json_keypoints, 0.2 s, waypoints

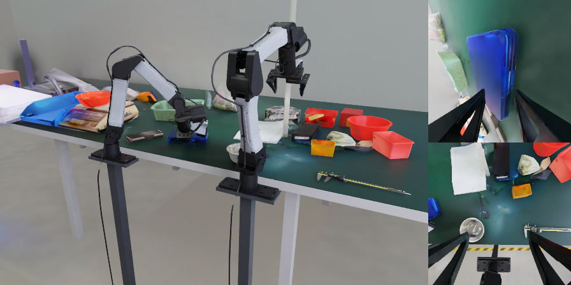R 273 -352 299, 45 3 -89, 2 -100 -2, 98. L 273 109 47, 64 29 -71, -64 -29 -71, 51. Camera -938 -675 559, 83 44 -36, 46 -89 -1
{"right": {"points": [219.9, -354.8, 406.4, 272.4, -292.6, 300.2, 274.4, -410.7, 297.8]}, "left": {"points": [195.5, 73.5, 131.3, 250.2, 98.3, 21.6, 295.6, 119.0, 71.6]}}

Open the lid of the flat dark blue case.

{"right": {"points": [219.9, -354.8, 406.5, 272.4, -292.5, 300.4, 274.5, -410.7, 297.9]}, "left": {"points": [212.4, 83.2, 133.7, 266.3, 109.6, 24.2, 311.3, 129.8, 73.3]}}
